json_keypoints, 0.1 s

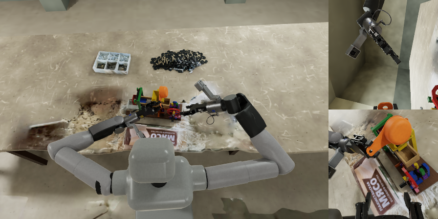R 363 -153 236, 24 74 -63, 71 -58 -41, 63. L 412 -13 225, 34 -91 24, -4 -27 -96, 30. Camera -122 -22 1145, 48 -1 -88, -5 -100 -1
{"right": {"points": [334.7, -241.8, 311.7, 333.7, -128.9, 253.6, 392.6, -176.8, 219.1]}, "left": {"points": [371.0, 95.9, 196.5, 411.1, -19.9, 200.8, 413.1, -6.5, 249.3]}}

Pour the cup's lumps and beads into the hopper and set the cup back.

{"right": {"points": [334.8, -242.0, 311.6, 333.8, -129.0, 253.5, 392.7, -177.0, 219.0]}, "left": {"points": [371.0, 95.7, 196.6, 411.5, -16.0, 215.5, 412.3, -10.7, 234.8]}}
